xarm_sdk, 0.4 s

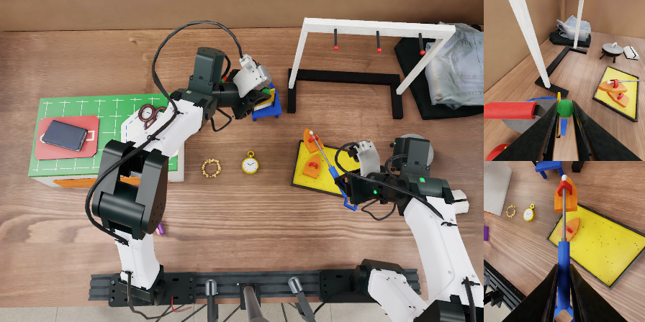R 237 -204 110, 34 45 -82, 32 -88 -35, 16. L 452 -28 149, 29 -83 -48, -94 -33 1, 20. Camera 25 35 903, 32 0 -95, -2 -100 0
right.set_servo_cartesian([236.6, -204.0, 110.4, -157.0, -26.6, 9.4])
right.set_gripper_position(141)
left.set_servo_cartesian([451.8, -28.2, 149.1, 179.1, -61.1, -69.8])
left.set_gripper_position(177)

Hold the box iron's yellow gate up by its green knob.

right.set_servo_cartesian([230.1, -251.6, 122.4, -167.3, -33.9, 25.4])
right.set_gripper_position(0)
left.set_servo_cartesian([449.5, -29.2, 121.3, 180.8, -60.5, -73.3])
left.set_gripper_position(0)
